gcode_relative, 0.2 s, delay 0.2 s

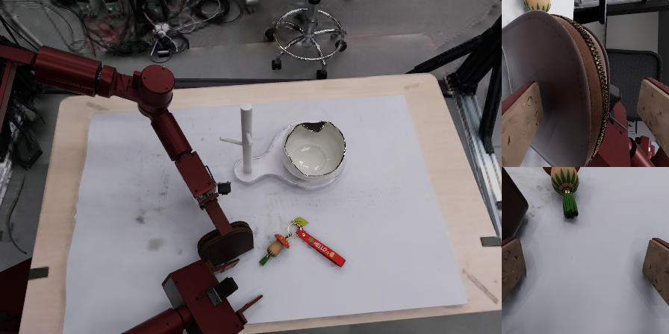R 432 -149 16, 81 8 -58, 10 -100 0, 73. L 442 -50 81, 6 -96 -27, -2 -27 96, 57. Camera 398 -234 736, 21 37 -90, 88 -48 1

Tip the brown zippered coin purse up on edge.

T1 G91 G1 X0.0 Y0.0 Z0.0 A0.0 B0.0 C0.0 S73.8
T2 G91 G1 X-4.5 Y-7.9 Z-5.1 A11.8 B-0.3 C0.1 S56.3
